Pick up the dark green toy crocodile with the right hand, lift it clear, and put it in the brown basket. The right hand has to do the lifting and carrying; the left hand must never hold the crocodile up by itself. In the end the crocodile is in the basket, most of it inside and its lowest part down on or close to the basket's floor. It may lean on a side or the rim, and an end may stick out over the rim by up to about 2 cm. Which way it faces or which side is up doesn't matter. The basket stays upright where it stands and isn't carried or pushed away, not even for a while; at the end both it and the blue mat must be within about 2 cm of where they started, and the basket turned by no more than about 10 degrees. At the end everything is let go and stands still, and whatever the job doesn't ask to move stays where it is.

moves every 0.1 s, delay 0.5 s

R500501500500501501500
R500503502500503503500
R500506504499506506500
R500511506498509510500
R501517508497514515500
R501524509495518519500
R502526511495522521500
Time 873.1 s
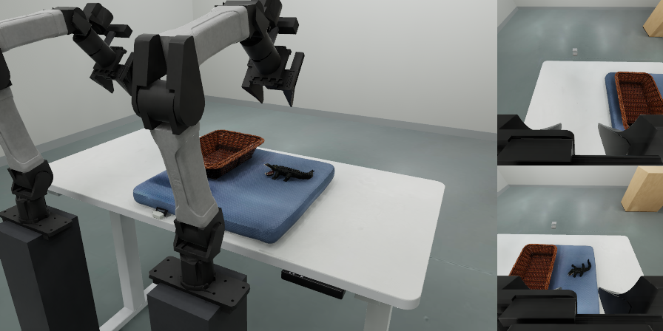C522 R518556483537564567588500452074 L407563542534571562588500453074

R502526513496526522500
R502527514496529522500
R503528515495532522500
R504530516495534522500
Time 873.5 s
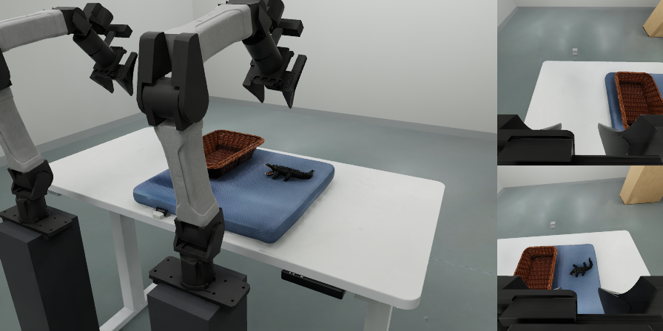C522 R519558485536568564583507445074 L407563542534571562588500453074

R505532517494537520500
R505533516494538519500
R506533516494539517500
R506533516493539515500
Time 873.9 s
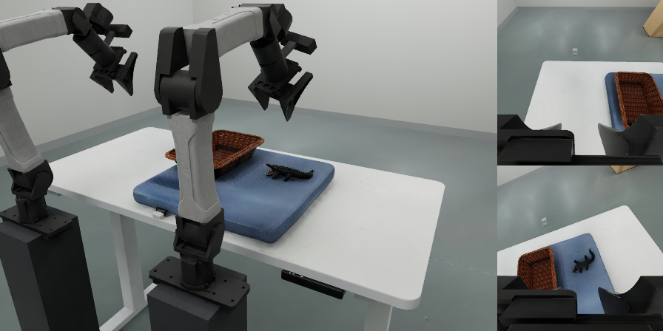C522 R519565488534579551565519427074 L407563542534571562588500453074

R506533515493538512500
R507534514493537510500
R507533512493535508500
R507531510493533506500
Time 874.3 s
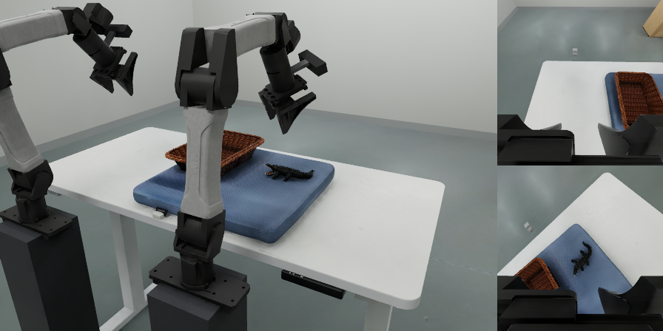C522 R521575492531589533532523408074 L407563542534571562588500453074

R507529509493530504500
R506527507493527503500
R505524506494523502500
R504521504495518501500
